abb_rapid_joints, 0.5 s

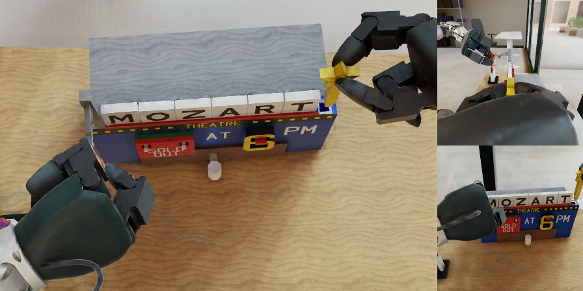R joints -62 -41 11 34 14 39 41, 405 -120 287, -9 99 -9, 100 9 -1, 8, tips -25 72 122, -24 88 121, -58 39 54. L joints -65 85 -69 -30 57 3 15, 321 110 244, 79 7 -61, 8 -100 -1, 19, tips 13 68 124, 12 89 123, 46 35 50. Camera 144 -8 880, 31 0 -95, 2 -100 0
T_ROB_R: MoveAbsJ [-61.7,-41.4,11.2,33.7,14.2,38.6,41.2], vmax, fine, tool0;
T_ROB_R: g_MoveTo 8.4;
T_ROB_R: Set_thumb [-24.6,72.0,122.2];
T_ROB_R: Set_index [-24.0,88.0,120.7];
T_ROB_R: Set_middle [-57.8,39.1,53.5];
T_ROB_L: MoveAbsJ [-65.1,84.7,-68.6,-29.8,56.6,3.4,15.3], vmax, fine, tool0;
T_ROB_L: g_MoveTo 18.6;
T_ROB_L: Set_thumb [12.7,67.9,124.3];
T_ROB_L: Set_index [11.9,89.2,122.9];
T_ROB_L: Set_middle [46.4,34.9,50.4];

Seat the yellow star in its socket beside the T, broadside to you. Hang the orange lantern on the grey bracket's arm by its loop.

T_ROB_R: g_MoveTo 0.0;
T_ROB_R: Set_index [-24.0,88.1,120.8];
T_ROB_L: MoveAbsJ [-66.4,81.9,-68.7,-24.8,56.4,1.5,16.3], vmax, fine, tool0;
T_ROB_L: g_MoveTo 10.9;
T_ROB_L: Set_thumb [12.7,67.8,124.3];
T_ROB_L: Set_index [11.9,89.3,123.0];
